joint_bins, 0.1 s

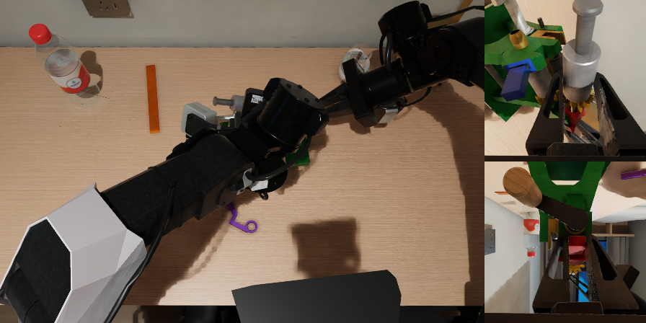R joints 13 121 -104 49 49 111, 397 -113 133, 2 80 -60, -100 2 -1, 14. L joints -54 118 -99 21 43 -105, 391 6 176, 80 -5 -60, 57 -28 77, 25. Camera 100 56 683, 37 -4 -93, -12 -99 0

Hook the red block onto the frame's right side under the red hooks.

128 128 128 128 128 128 0 127 130 126 129 129 127 0
